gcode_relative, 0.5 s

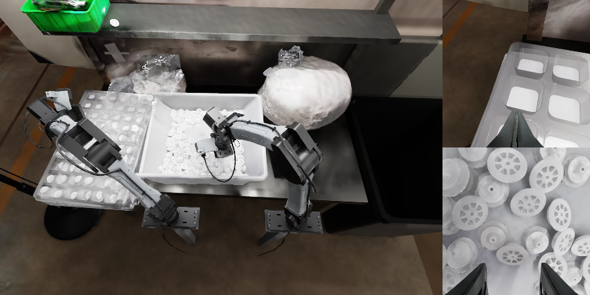R 259 67 56, 7 23 -97, 93 33 15, 39. L 406 655 139, 86 15 -49, 19 -98 2, 0. Camera -178 38 901, 48 1 -88, 4 -100 0

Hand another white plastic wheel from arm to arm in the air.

T1 G91 G1 X1.7 Y-1.6 Z-9.2 A0.0 B0.0 C0.0 S39.6
